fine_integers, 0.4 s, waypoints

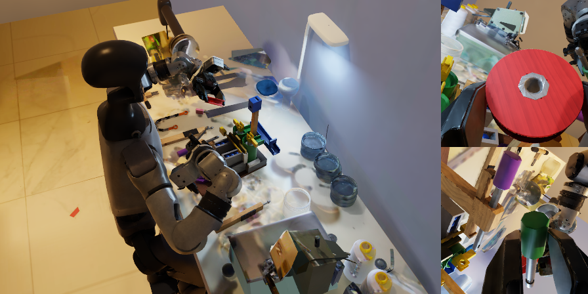R 133 -61 212, -3 86 -51, -51 43 75, 17. L 247 98 198, 4 -100 6, -85 0 53, 55. Camera -43 -771 1028, 22 63 -75, 94 -33 0
13311,-6082,21238,-6831,24447,14092,1652,24735,9757,19832,13876,-7410,8372,5508

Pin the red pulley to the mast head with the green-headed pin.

13852,-3205,21737,-7233,23773,14877,0,22435,5549,23031,11987,-6045,5916,1419
